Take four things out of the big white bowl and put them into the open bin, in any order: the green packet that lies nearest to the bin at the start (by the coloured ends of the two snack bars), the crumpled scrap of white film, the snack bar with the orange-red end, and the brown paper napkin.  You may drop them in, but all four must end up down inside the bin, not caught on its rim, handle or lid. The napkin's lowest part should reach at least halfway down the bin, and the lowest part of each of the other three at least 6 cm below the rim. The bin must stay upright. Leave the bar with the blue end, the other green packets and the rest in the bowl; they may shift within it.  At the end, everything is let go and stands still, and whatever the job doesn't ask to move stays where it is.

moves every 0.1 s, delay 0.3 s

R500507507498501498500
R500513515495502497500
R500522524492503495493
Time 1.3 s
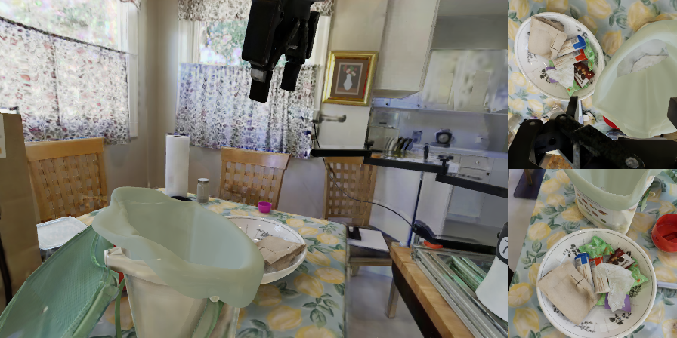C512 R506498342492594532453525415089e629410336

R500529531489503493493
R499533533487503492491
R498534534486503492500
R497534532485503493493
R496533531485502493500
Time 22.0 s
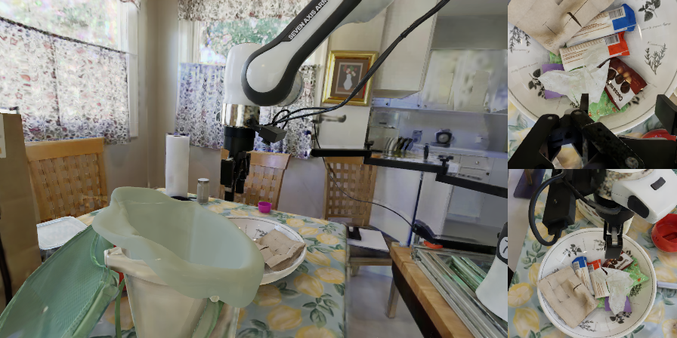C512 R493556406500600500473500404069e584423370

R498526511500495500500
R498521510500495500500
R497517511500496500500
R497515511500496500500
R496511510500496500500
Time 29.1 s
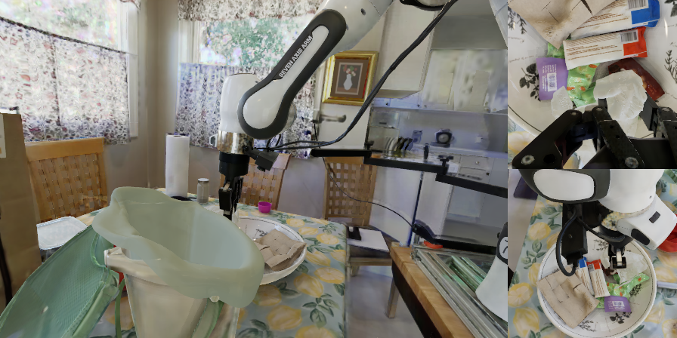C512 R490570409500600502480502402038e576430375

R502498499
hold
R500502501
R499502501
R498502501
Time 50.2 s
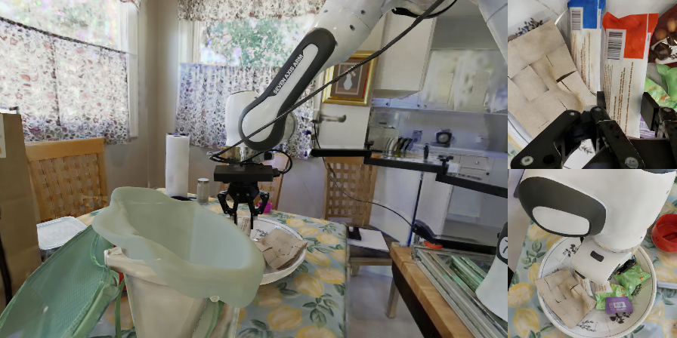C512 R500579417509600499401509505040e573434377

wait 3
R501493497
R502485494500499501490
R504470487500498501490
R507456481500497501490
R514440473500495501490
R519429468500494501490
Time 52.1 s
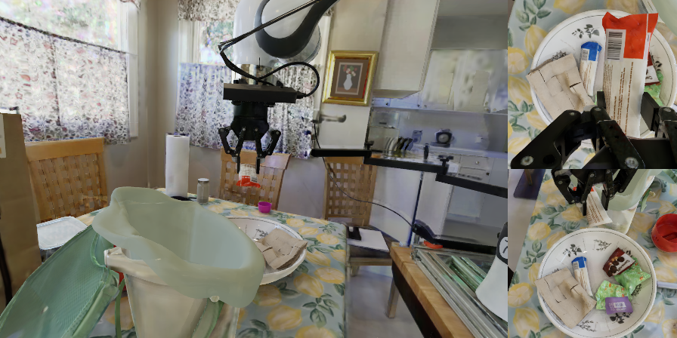C512 R499534395504600499401504490040e597414358

R485491464500497500490
R481493464501498500490
R477496465501498500490
R474500465501499500490
R472503467501499500490
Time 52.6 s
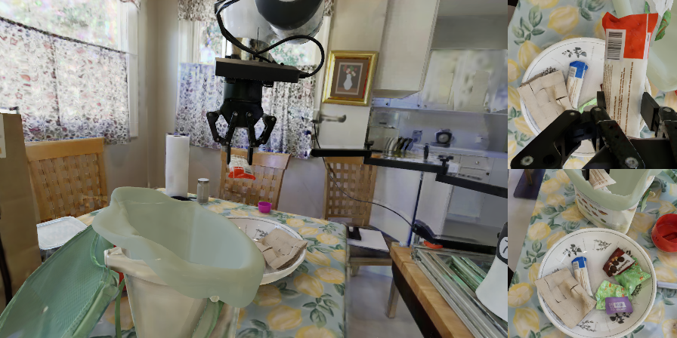C512 R494527379502600499402502481040e600413353

R471505469501499500490
R471506470501498500490
R472506473
R479505482503499499490
R482505485504500499490
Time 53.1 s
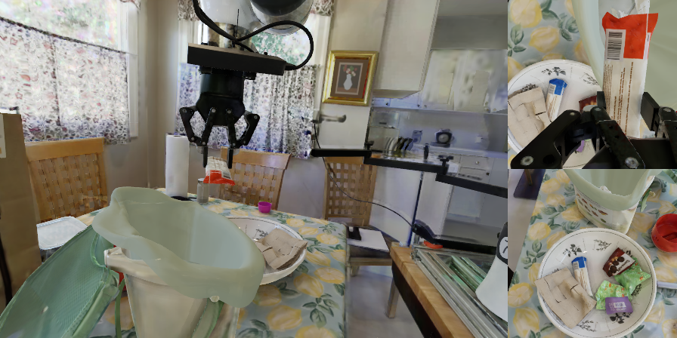C512 R485527364500600498403499476040e595414352

R486504488504500499490
R488504488504501499490
R490503490503501499490
R492502494503501499490
R494502496504502499490
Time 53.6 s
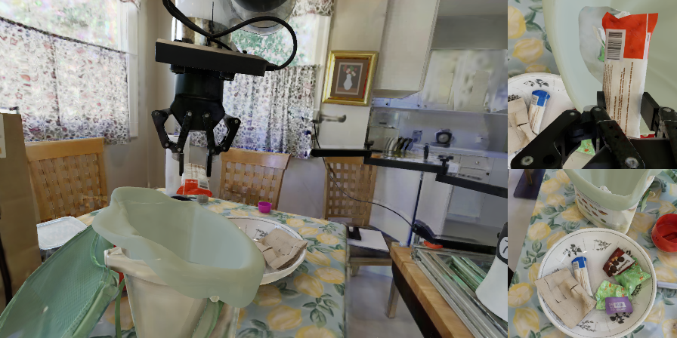C512 R478529356499600497404499474040e589417353

R495501497504502499490
R496501496504502499490
R496501496504502499490
R496502496504501499490
R497502498504501499490
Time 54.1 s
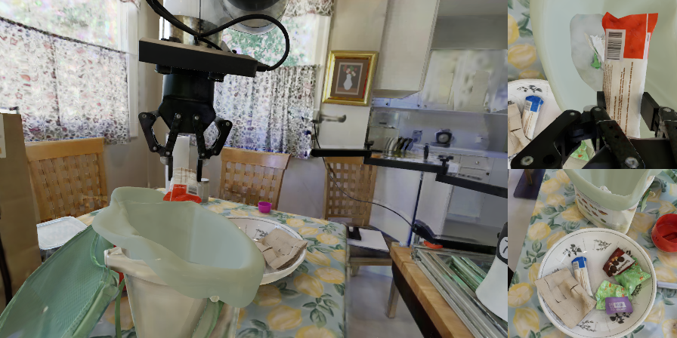C512 R475530351499600496404498473040e586418353

R498501500504502499490
R499500502504502499490
R500500504504502499534
R501500504504501499534
R501500504504501499534
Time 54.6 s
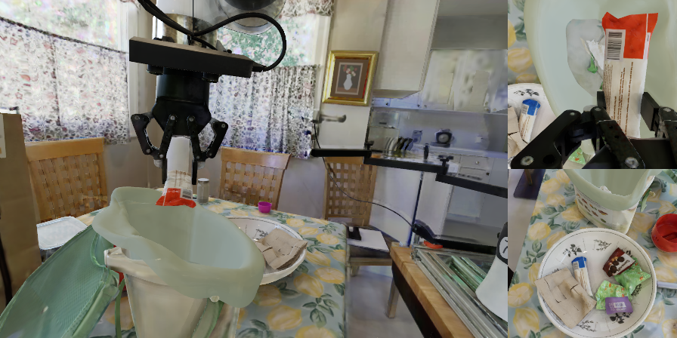C512 R473531348499600496404498473040e585419353

R501500503503501499526
R500500502502501499518
R500500501501501500509
hold
hold
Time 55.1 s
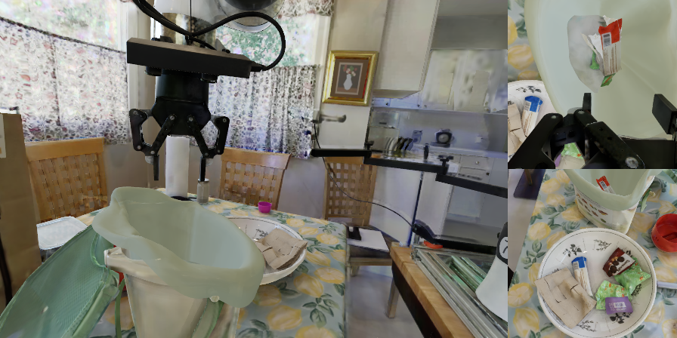C512 R473530349500600499403500474069e585419353

hold
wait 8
R506499508
R513498516500499499500
R522497526
R530494533500497499500
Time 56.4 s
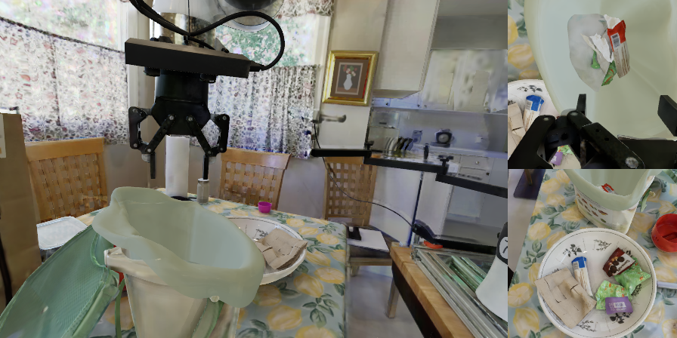C512 R473530349500600500403500475074e585419353

R535491537500496499500
R538489538499496499500
R539489536499496499500
R540490534498496499500
R540493532498496499500
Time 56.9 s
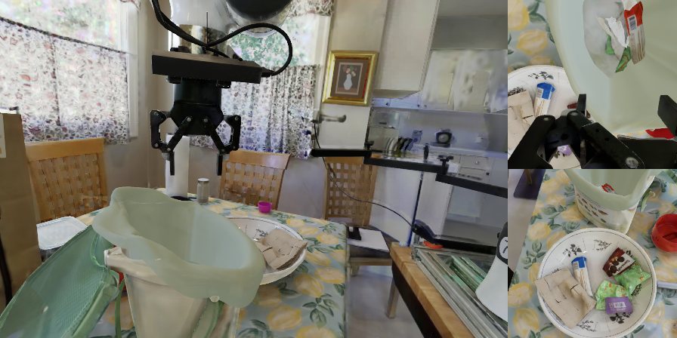C512 R479530360502600502403502475074e588417353

R540495531498496498500
R540499531498496498500
R539502531498496499500
R537507530497496499500
R535511530498496499500
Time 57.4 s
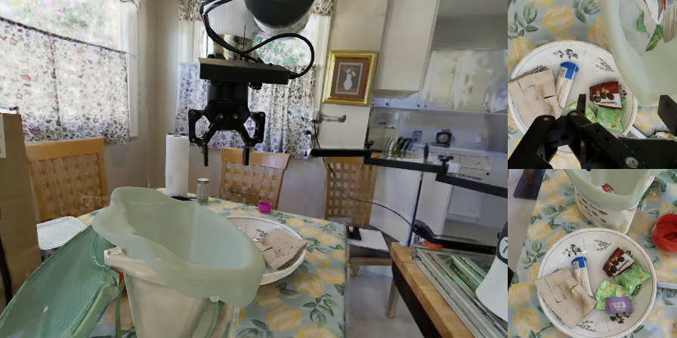C512 R490529376504600504404505472074e596414354

R531517528498495500500
R529522527498495501500
R526527526499495501500
R524530526499495500500
R521534524500495500500
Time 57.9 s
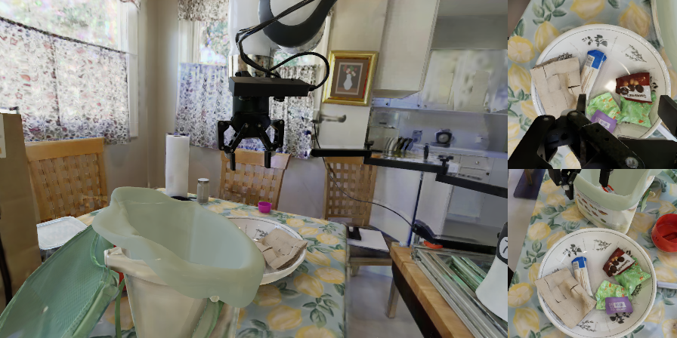C512 R501532387508600504405509470074e599413355

R518538523500495500500
R515542521500495500500
R513544520500495500500
R511545519500495499500
R510545519500495499500
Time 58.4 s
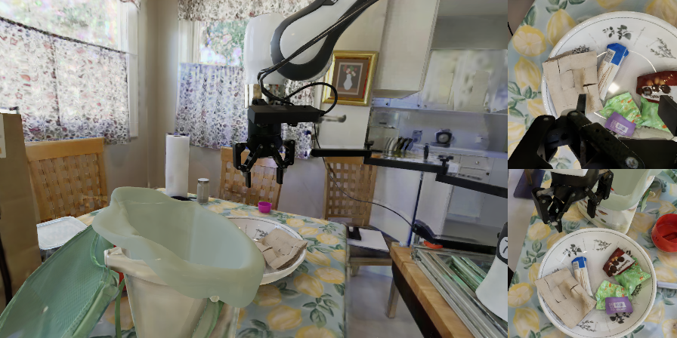C512 R510545397510599503406510467074e597414358

R510545519500495500500
R510545519500495500500
R510543518500495500500
R508538516500496500500
R506531513500496500500
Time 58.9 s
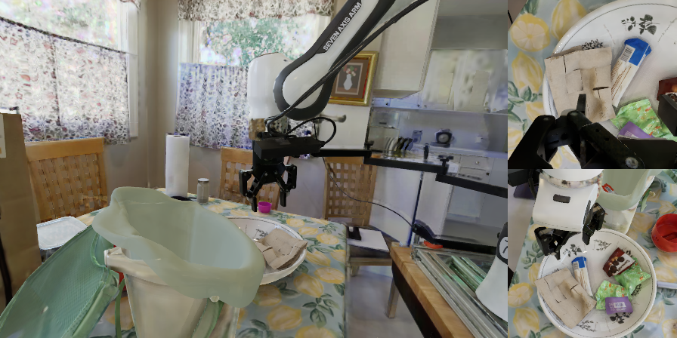C512 R514560403512599504407512465074e590418364

R504525512500496501500
R502519511500497501500
R500516510500497501500
R499513509
R498510508
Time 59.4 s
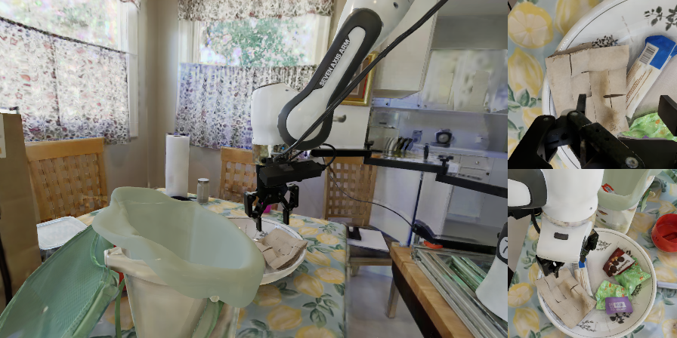C512 R519574408513599505409514462074e583424370

R498509508
R499509508
R499509508
R500510508
R499508507
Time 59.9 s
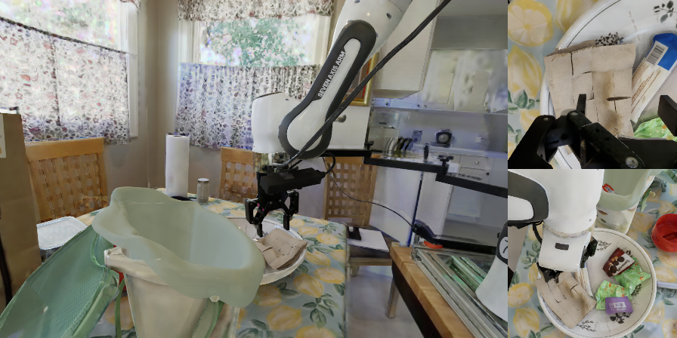C512 R520579410514599505409515461074e581426372

R498505506
R497502505
R497501505
R498501505
R498501504
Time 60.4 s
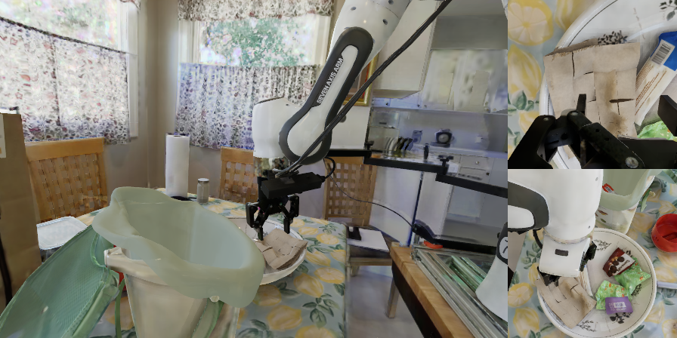C512 R520581410514599505409515461074e579427373

R498501503
R499501502
hold
hold
R499500498
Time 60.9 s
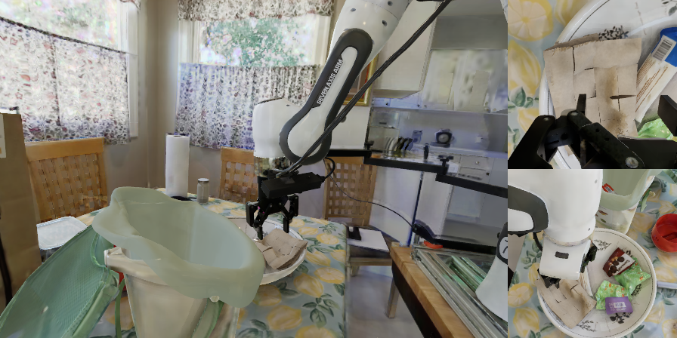C512 R520581412513599506409514461074e579427374

hold
hold
hold
hold
hold
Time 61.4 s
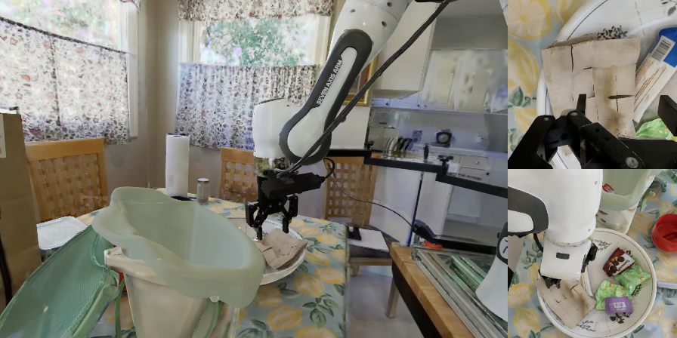C512 R520582412512599505410513460074e579428375

R502507501
R503515501
R504523502
R505528503
R505527504
R503523504
R501520504
R500517504
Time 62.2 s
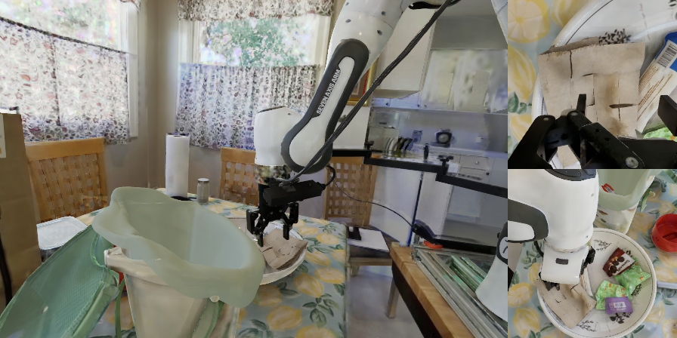C512 R521587411512599505410513459074e577430377

R501516503
R501516503
R501512503
R500507502
R500503502502502499460
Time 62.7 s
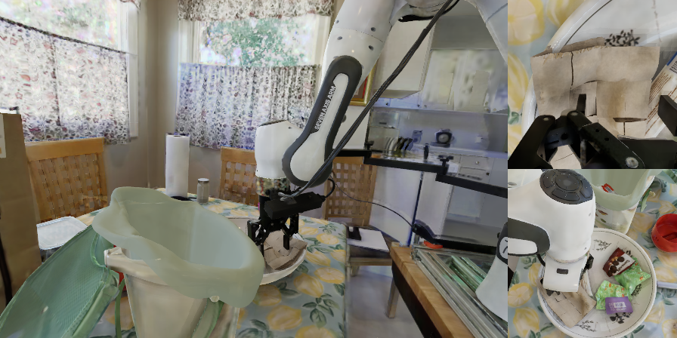C512 R522594412512599504410513458074e574435379

R501502501502502499460
R501502501502502499460
R503503500502502499460
R503503499501502499460
R503503498501501499460
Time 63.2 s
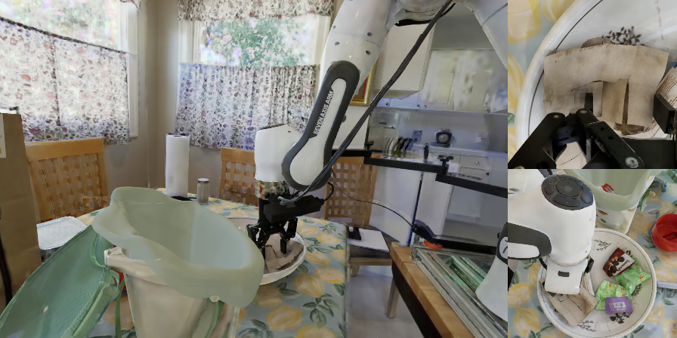C512 R521596413512599504410512458062e573436380

R502503498500501499466
R502502498500500499474
R501502497499500500478
R501501498499500500480
R501501498499500500480
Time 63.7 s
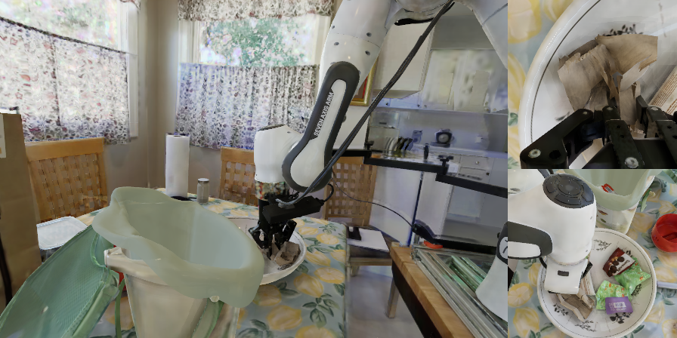C512 R522596413512599506410514460021e572437379

R501501498499500500480
R501501498
R500501498
R500501498
R500501498
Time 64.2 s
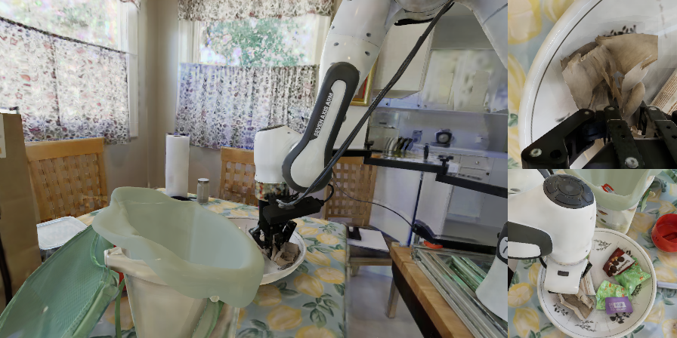C512 R522597413513599506410514460020e572437379

R500492498
R500484498
R500473498
R500463497
R500446496
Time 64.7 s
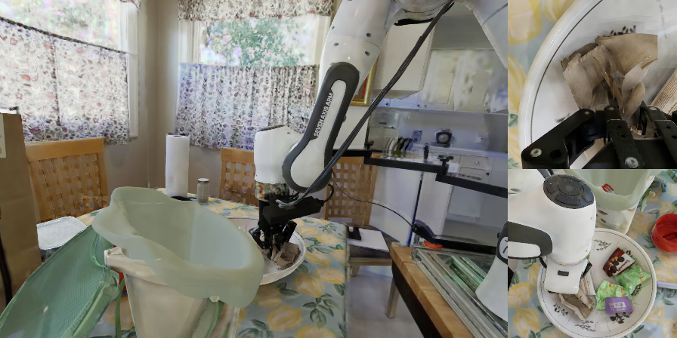C512 R522597413513599506410514460020e572436379

R500432495
R500422494
R501418493
R503427493
R505439494
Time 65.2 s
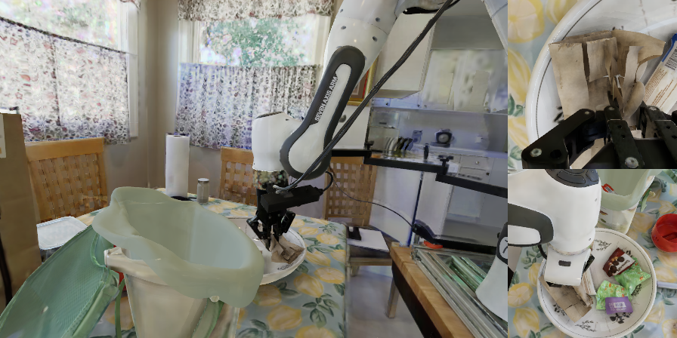C512 R520587412513599506409514460019e576431376

R507458496
R508473497
R507483498
R506486499
R505486500
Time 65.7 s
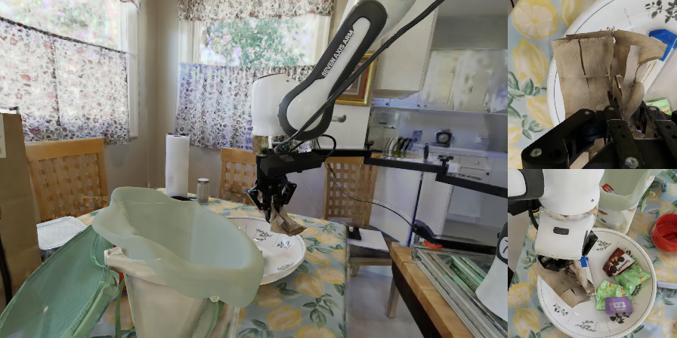C512 R518569410513599507409514461019e586421369

R503486500
R503486500
R502489500
R502494499
R501498499
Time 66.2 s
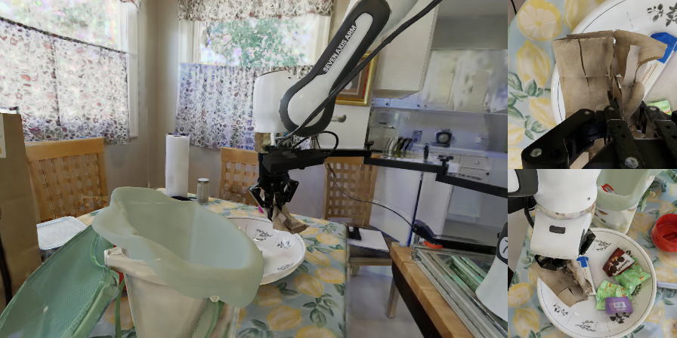C512 R519566410513599505409514460019e588420368

hold
R500503500
R499502501
R499502501
R498502501
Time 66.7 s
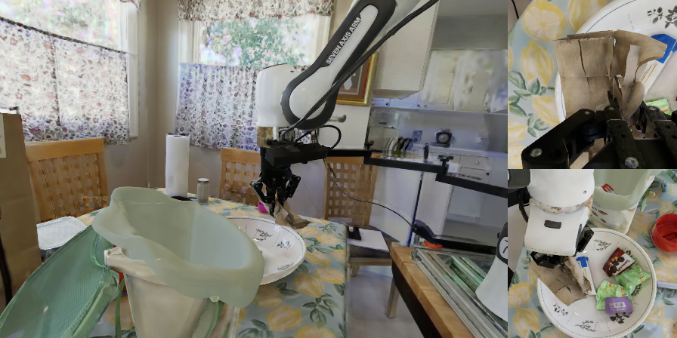C512 R520564409513599505410514459019e590419367

R498502501
R498502501
R498502501
R498502501
R498502501
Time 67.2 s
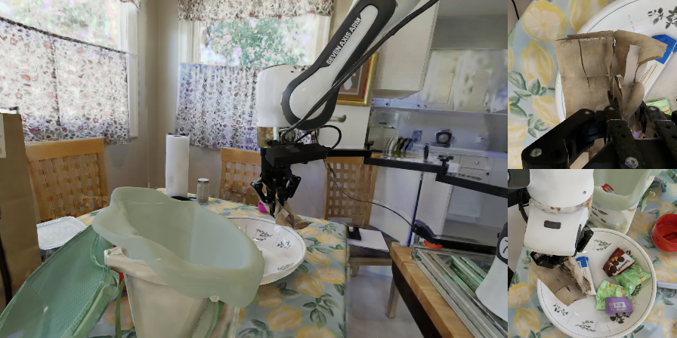C512 R520564409513599505410514459019e590419367

R498502501
R498501501
R498500502
R497500502
R498500501
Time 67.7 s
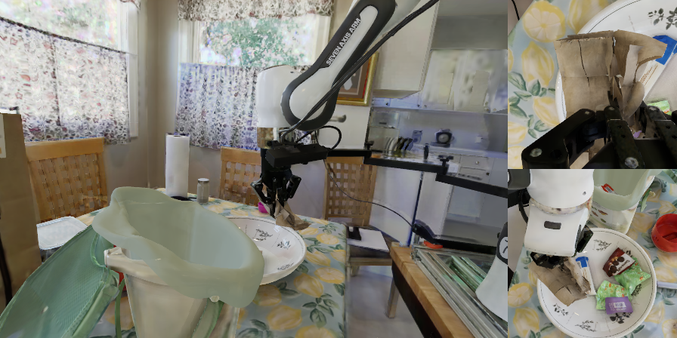C512 R520564409513599505410514459019e590419367

hold
hold
hold
hold
hold
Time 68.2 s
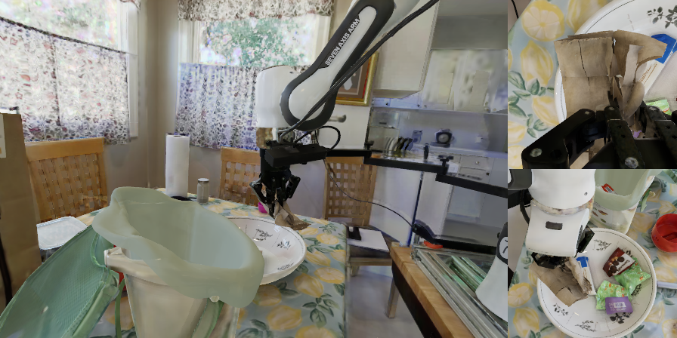C512 R520564409513599505410514459019e590419367

hold
R497492497
R495484493
R490468486500499501490
R488454478500498501490
R487437471499497501490
R487426466499497501490
R487421464499496501490
R488420463499496500490
R487424461498496500490
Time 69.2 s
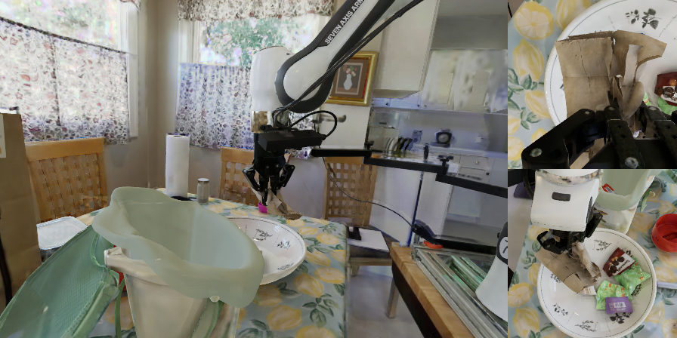C512 R513553405509599505409511459019e594416363

R484429459498496501490
R483441458498496501490
R483451458498497500490
R483464459498497500490
R483472460
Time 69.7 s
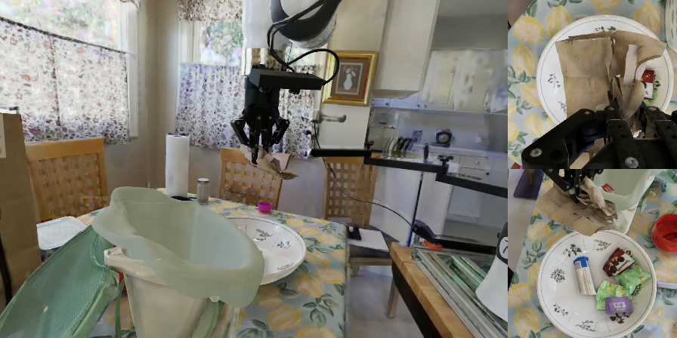C512 R505526392506600504411507455019e605411353

R482479460499500499490
R481483459499500499490
R479489457
R478493457499500499490
R477499457
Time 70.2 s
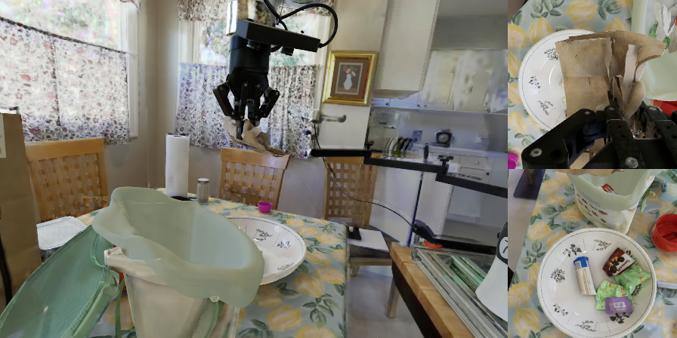C512 R496513377503600503413504451019e606411349

R477502458498501499490
R476504459
R475504459499501499490
R474505459499500499490
R474505460
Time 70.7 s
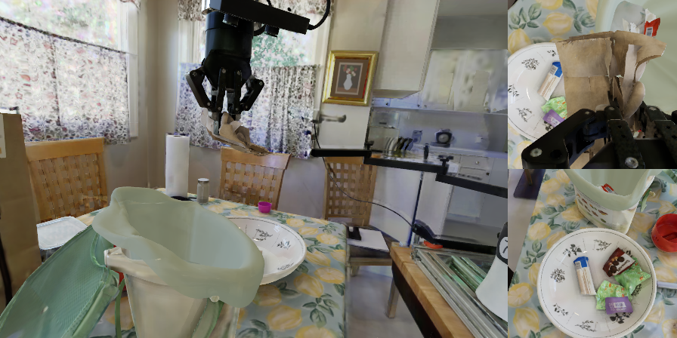C512 R488511363501600502414501449019e603411348

R475512464500500500490
R477519468
R481530478
R485538486503501500490
R490544493503501500490
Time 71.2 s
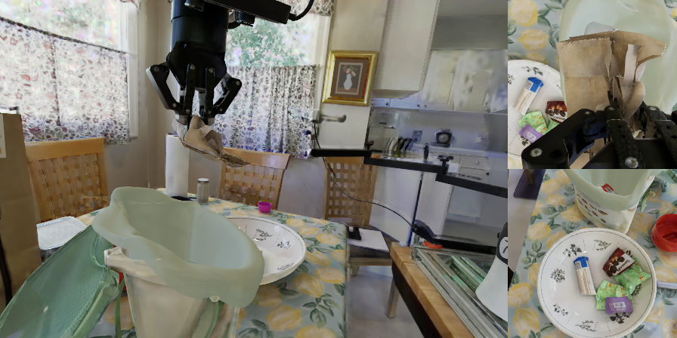C512 R479514345500600497415499447019e595414349

R493544498503501500490
R497534500503501500490
R500529501504501500490
R501525501504501501490
R502522501504501501490
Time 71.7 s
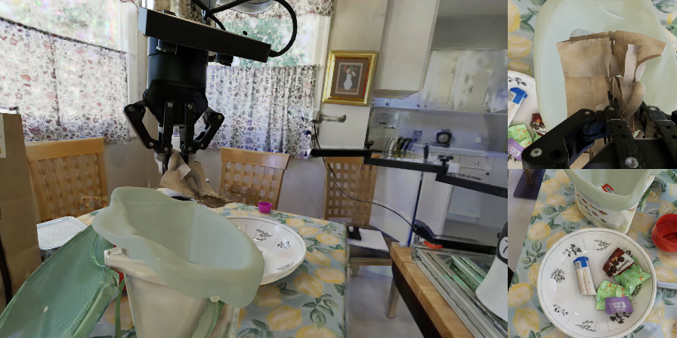C512 R474528339501600497415499447019e586418351

R503520501504501501490
R503515502504501501490
R502513502504501501490
R502511502504501501490
R503511502504501500490
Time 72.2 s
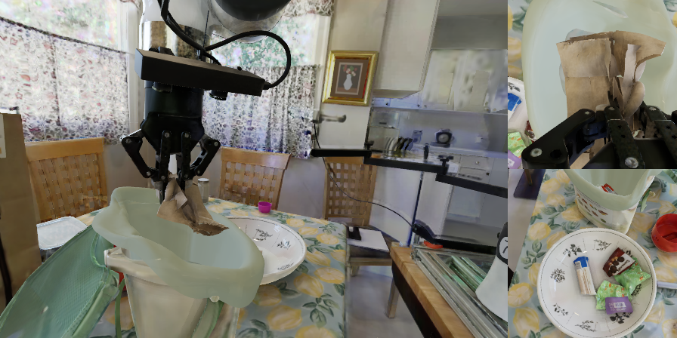C512 R473536339501600497415499447019e582420352

R503512503504501500490
R503512503504501500490
R502512503503500501490
R502509503503500501490
R503506503504500501490
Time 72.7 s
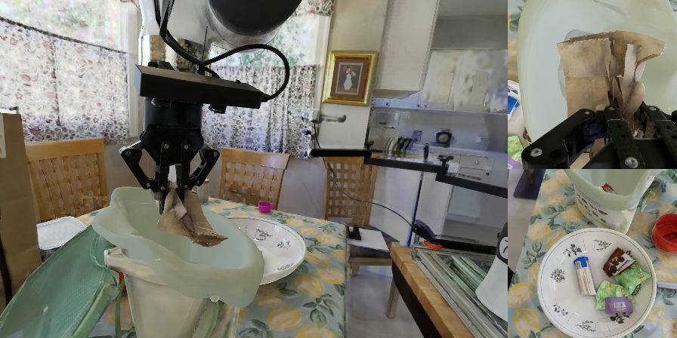C512 R473540339501600497415499448019e580421353

R503504503504500501490
R503502503504500501490
R503502502504501501490
R504502503504501500490
R504502502503501500490
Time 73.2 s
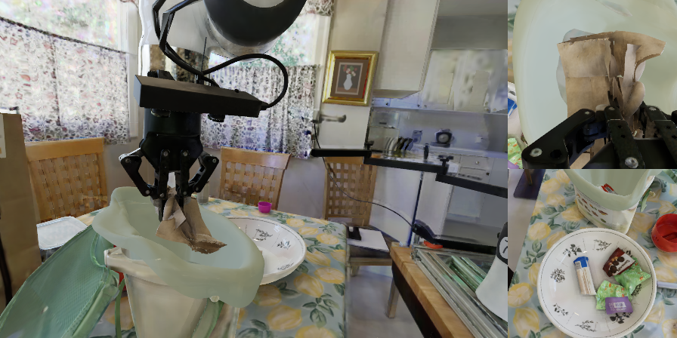C512 R473542339501600497415499448019e579422353

R503500501
R502499501
R502498502
R501497501
R501497501
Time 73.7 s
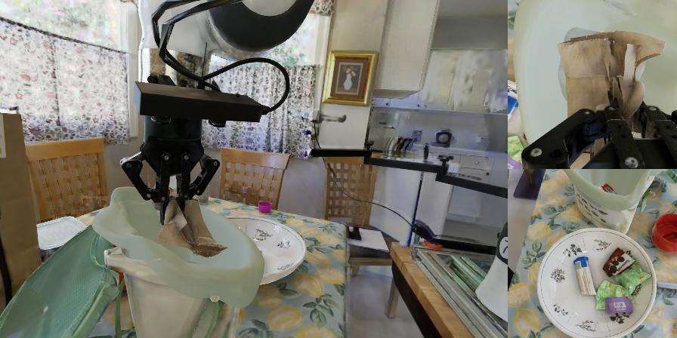C512 R474543339500600499415500448019e579422353

R501498500
hold
hold
hold
hold
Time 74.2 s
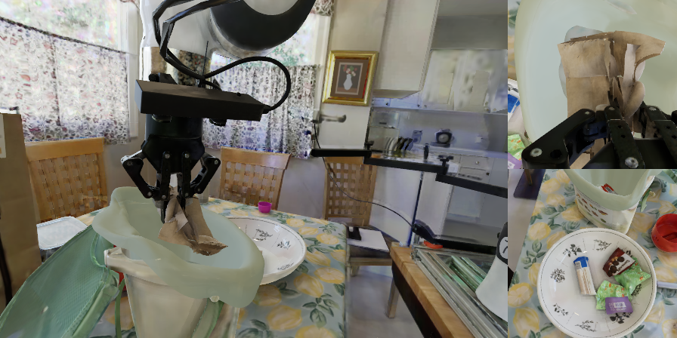C512 R474542340500600500414500448019e580422352

hold
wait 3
R500500500500500500540
R500500500500500500540
R500500500500500500540
R500500500500500500536
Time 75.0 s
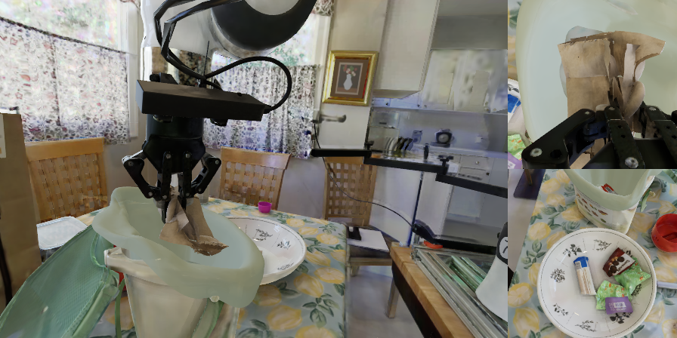C512 R474542340500600500414500448019e580422352

R500500500500500500528
R500500500500500500520
R500500500500500500511
hold
hold
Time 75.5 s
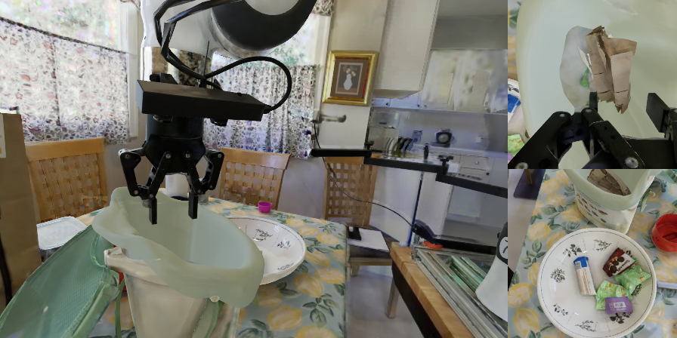C512 R474542340500600500414500448058e580422352

hold
hold
hold
hold
hold
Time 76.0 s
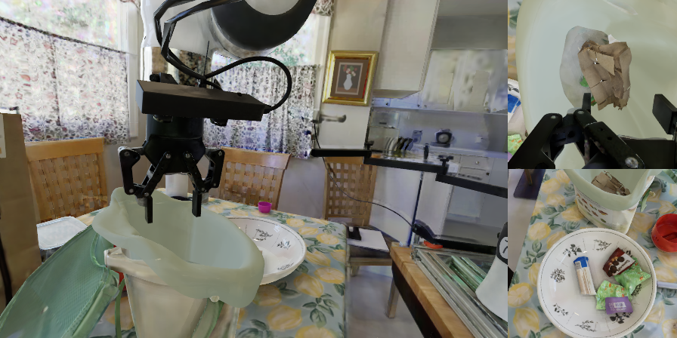C512 R474542340500600500414500448065e580421352

hold
R500491500
R500483500
R502465500
R505450500
R511440501499500499517
R517436500498499498517
R518446501497498498521
R517457501497498498512
R512475500497498498500
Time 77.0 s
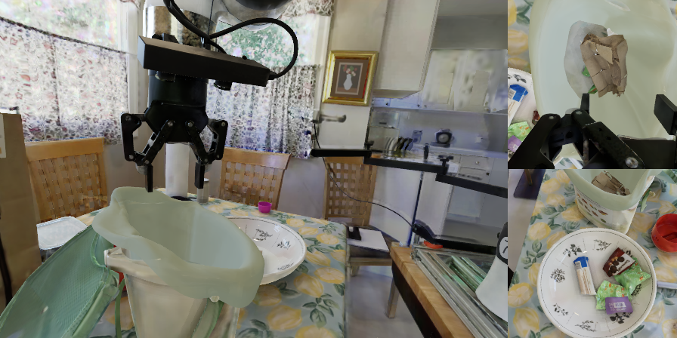C512 R474529341498600502414500449072e586418350

R509489499497497498500
R506498497496497498500
R505502497496497497500
R504501497496498497500
R503500497496498498500
